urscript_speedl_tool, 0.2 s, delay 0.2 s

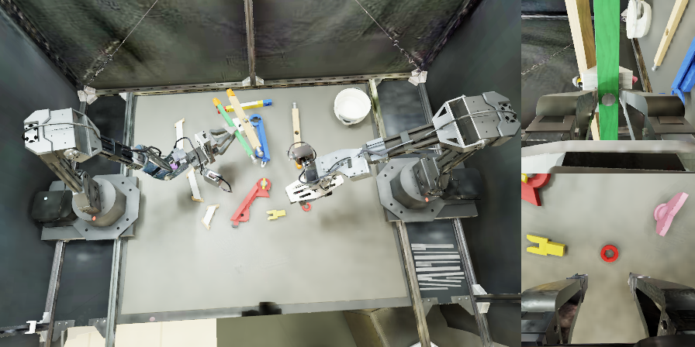R 132 930 262, -1 100 -1, 93 2 36, 41. L -88 870 446, 85 6 53, -5 100 -3, 20. Camera 1022, -1 94 34, 100 1 0

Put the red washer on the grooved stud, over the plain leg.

speedl(in_tool([0.000, -0.002, 0.003, 0.00, 0.00, 0.00]), a=5) # right
rq_move(92) # right
speedl(in_tool([0.000, 0.000, 0.000, 0.00, 0.00, 0.00]), a=5) # left
rq_move(255) # left
